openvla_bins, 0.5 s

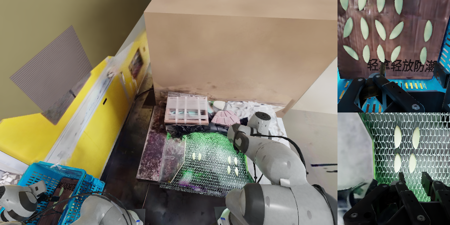R 444 246 1011, 1 68 73, -98 -12 13, 32. L -698 513 982, 6 50 87, -99 -8 11, 75. Camera 1129, -3 -62 -79

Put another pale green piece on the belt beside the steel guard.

128 128 128 128 128 128 92 106 159 154 131 125 125 221
